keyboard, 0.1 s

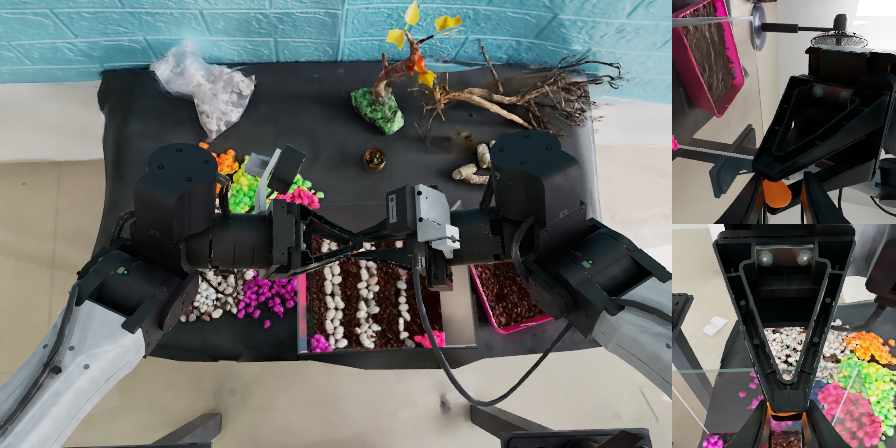R 38 507 101, -93 36 -2, -2 1 100, 18. L 19 502 103, 96 26 3, 26 -96 3, 20. Camera 729, 1 97 24, 100 -1 0

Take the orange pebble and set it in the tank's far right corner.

R> x6 L> x1
